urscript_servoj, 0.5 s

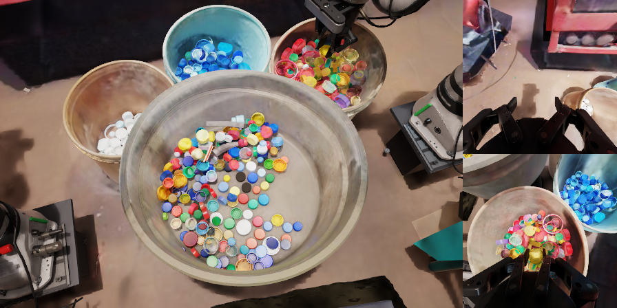R joints 43 -20 9 -158 15 142 -66, 230 -308 395, -3 13 -99, 96 27 1, 35. L joints 9 -64 3 -164 -1 128 10, 348 691 596, 48 3 -88, 2 -100 -3, 89. Camera -312 135 1101, 40 -12 -91, -29 -96 0
servoj([0.7566, -0.3469, 0.1615, -2.7625, 0.2632, 2.4820, -1.1497]) # right
rq_move(154) # right
servoj([0.1558, -1.1155, 0.0473, -2.8606, -0.0174, 2.2364, 0.1717]) # left
rq_move(2) # left

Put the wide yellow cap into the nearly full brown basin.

servoj([0.7589, -0.3083, 0.1555, -2.7814, 0.2714, 2.5399, -1.1609]) # right
rq_move(84) # right
rq_move(0) # left
